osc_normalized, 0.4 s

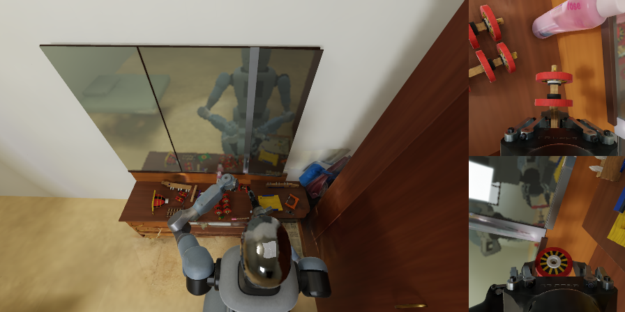R 592 -2 157, 93 29 -20, -12 -27 -95, 59. L 630 83 131, 44 -20 -88, 86 -19 48, 12. Camera -124 76 1340, 66 2 -75, 3 -100 0

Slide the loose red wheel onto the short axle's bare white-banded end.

[0.020, 0.046, -0.019, 0.000, 0.000, 0.001, 0.65, -0.002, 0.002, -0.002, 0.000, 0.000, 0.000, 1.00]
